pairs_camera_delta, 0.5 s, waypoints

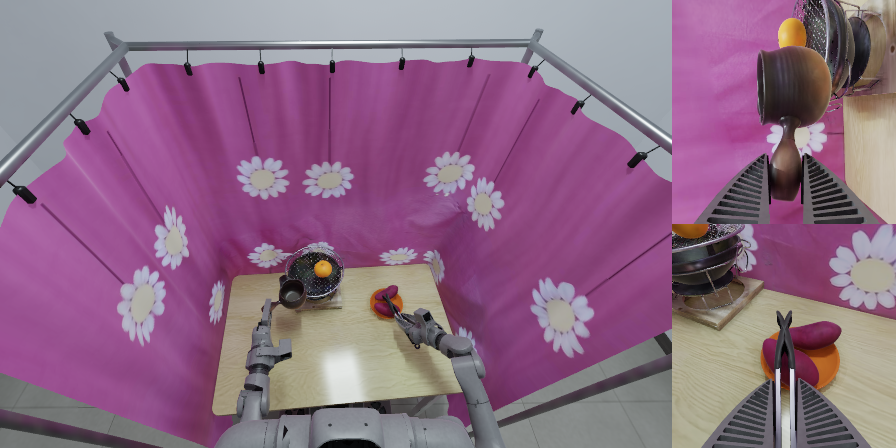R 270 394 1256, -39 -4 92, 86 -37 35, 23. L -248 303 1109, -6 -60 80, -5 80 60, 35. Camera 1307, 2 -66 -75

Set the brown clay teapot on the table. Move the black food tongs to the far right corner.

R: position x=+80 y=-69 z=+89 rotation rx=-5.1 ry=+12.0 rz=+12.6 grip=-23 | L: position x=+28 y=+117 z=+58 rotation rx=-0.9 ry=+0.0 rz=+0.0 grip=-35
